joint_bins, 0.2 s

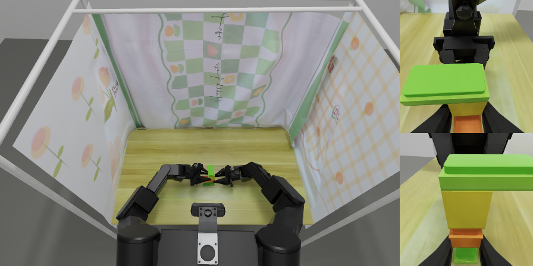R joints -41 23 59 -53 -3 62 -36, 416 -39 53, -11 96 -24, 99 11 0, 28. L joints 29 -19 -38 71 25 -60 -15, 413 -7 90, 6 -92 -40, -100 -7 0, 31. Camera -99 4 1249, 56 3 -83, 2 -100 -2

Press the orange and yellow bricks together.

128 128 128 128 128 128 128 51 128 128 128 128 128 128 128 52
